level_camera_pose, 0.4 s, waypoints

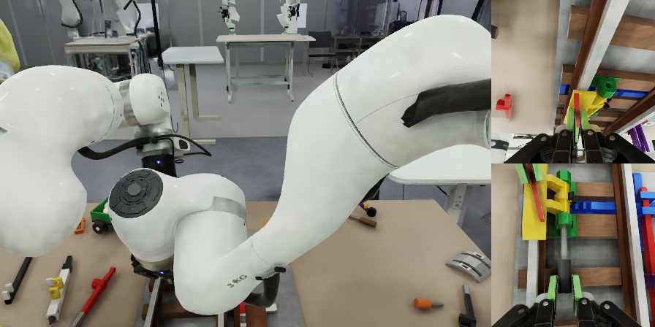R -141 514 556, -2 86 51, 100 -1 5, 16. L -184 482 683, 14 86 -48, 96 0 28, 5. Camera 557, 0 43 90, 100 1 0
R465628389498586551600499505016 L454621421514586452596500528005

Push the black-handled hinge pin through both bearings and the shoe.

R465628392498586551600499505000 L454621421514586452596500528000
